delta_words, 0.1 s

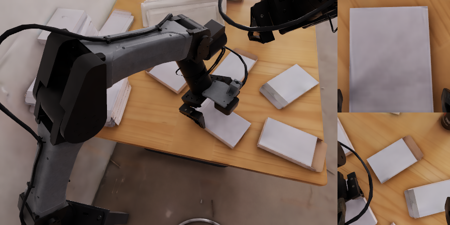R 186 309 347, -17 87 46, 94 0 35, 97. L 73 508 261, 37 87 -34, -67 -1 -74, 97. Camera 546, -9 88 46, 100 10 0

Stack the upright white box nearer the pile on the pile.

R right 0 open 1 L right 0 open 1
